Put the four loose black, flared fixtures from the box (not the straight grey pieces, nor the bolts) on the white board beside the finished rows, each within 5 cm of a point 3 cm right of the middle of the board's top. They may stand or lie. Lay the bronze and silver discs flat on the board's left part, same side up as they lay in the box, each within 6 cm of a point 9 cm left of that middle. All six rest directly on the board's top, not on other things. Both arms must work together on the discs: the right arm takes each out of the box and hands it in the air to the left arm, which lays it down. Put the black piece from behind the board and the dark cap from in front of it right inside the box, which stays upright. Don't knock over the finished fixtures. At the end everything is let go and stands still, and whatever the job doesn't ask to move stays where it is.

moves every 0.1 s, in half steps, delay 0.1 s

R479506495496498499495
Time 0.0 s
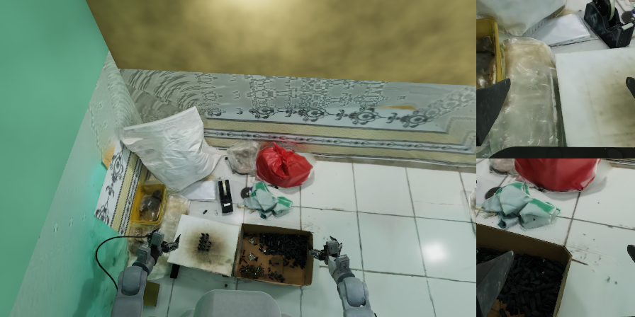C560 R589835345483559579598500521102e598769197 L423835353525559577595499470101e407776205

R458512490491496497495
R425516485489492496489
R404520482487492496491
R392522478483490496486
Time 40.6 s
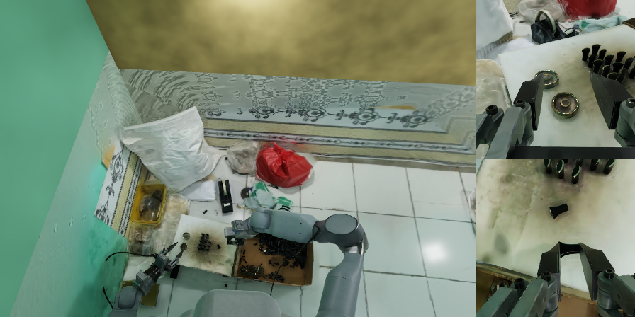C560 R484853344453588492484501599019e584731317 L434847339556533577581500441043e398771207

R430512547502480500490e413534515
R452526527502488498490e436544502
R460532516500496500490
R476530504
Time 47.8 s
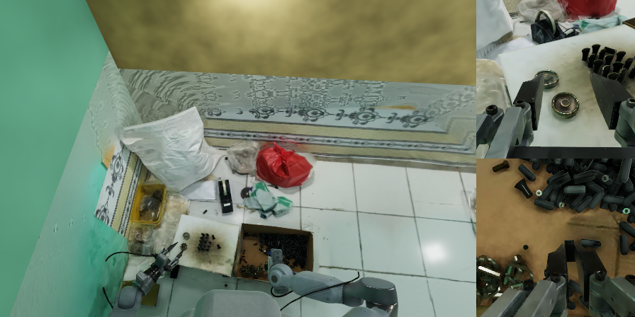C560 R539879326499594534600500502010e613761273 L434847339556533577581500441043e398771207

hold
R504500497
R504500499
hold
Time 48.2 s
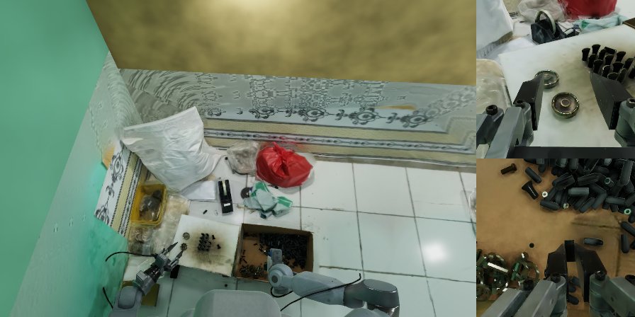C560 R539877325499594534600501502010e614761271 L434847339556533577581500441043e398771207

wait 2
R502472500500494498491
R502444500500488498491
R493416505500480502491
R484404504500476502491
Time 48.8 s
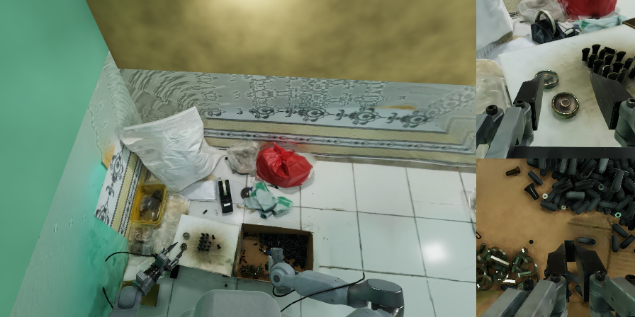C560 R539870325498594533600499509010e616758271 L434847339556533577581500441043e398771207

R463418508502476502491e515476504
R441438509502474502491e496496515
R413462511500472502491
R391476516500470502491
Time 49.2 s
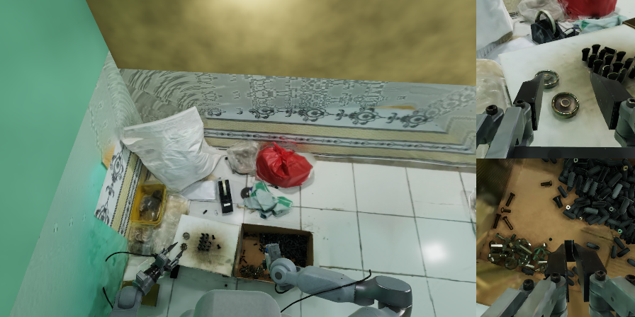C560 R532857326492594532596500526010e618754274 L434847339556533577581500441043e398771207

R381488516500470502491
R387494517500470500491
R387494517500470500491
R388494519502470500491e421498581
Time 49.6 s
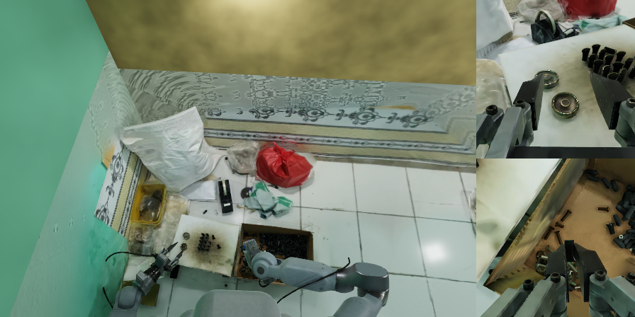C560 R505853329483594529587500550010e603759288 L434847339556533577581500441043e398771207

R385496517502470500491e416488585
R388494521502470498491
R402502521500474498491
R412508521500478500491
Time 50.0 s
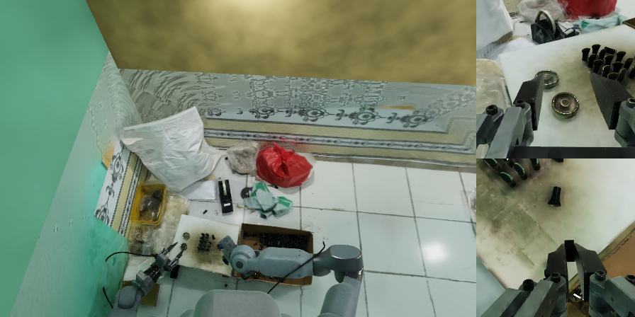C560 R484852331477594526576500565010e589759300 L434847339556533577581500441043e398771207

R437524522500484500491e433474551
R450532518500488498491e438468548
R479534519503494495491
R490532514
